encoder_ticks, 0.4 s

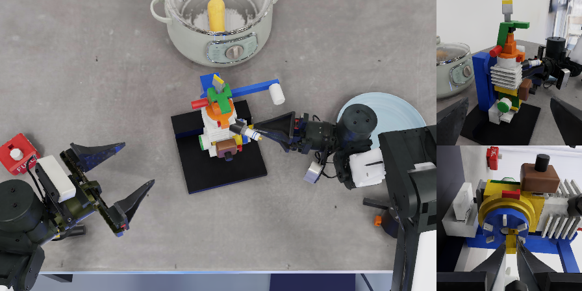R joints 9 125 51 77 -72 -93, 387 -83 101, 17 99 -2, -6 3 100, 9. L joints -10 48 23 17 42 7, 264 137 221, 60 -79 -13, -80 -60 1, 80. Camera 2 6 878, 41 -1 -91, -2 -100 0
2147,3470,2623,2929,1226,988,9,1932,2596,2308,2237,2526,2124,80

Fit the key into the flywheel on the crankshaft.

2165,3468,2621,2922,1243,985,0,1932,2596,2308,2237,2526,2124,80
